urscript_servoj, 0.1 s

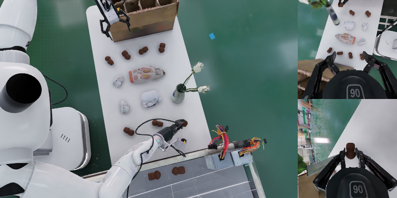R joints 85 -67 -101 57 13 15 50, 615 -70 66, 65 34 -69, -44 -57 -69, 40. L joints -108 11 73 -46 65 93 12, 354 401 287, 26 -47 -84, -94 -32 -12, 98. Camera 404 -215 1333, 4 24 -97, 99 -15 0
servoj([1.4811, -1.1677, -1.7557, 1.0032, 0.2253, 0.2608, 0.8746]) # right
rq_move(152) # right
servoj([-1.8790, 0.1882, 1.2743, -0.8067, 1.1328, 1.6210, 0.2068]) # left
rq_move(0) # left

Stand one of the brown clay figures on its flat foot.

servoj([1.4810, -1.1766, -1.7314, 1.0182, 0.3181, 0.3015, 0.9424]) # right
rq_move(255) # right
